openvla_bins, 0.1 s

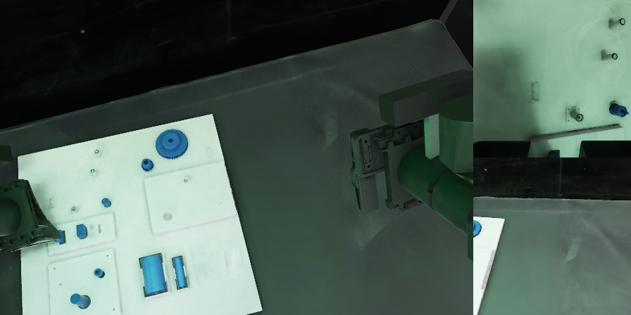R 186 17 563, -23 -37 90, 95 -30 12, 73. L -313 135 740, 25 5 97, 91 -34 -22, 7. Camera 757, -2 -42 -91

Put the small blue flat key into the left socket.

128 128 128 128 128 128 253 128 129 128 129 122 130 0
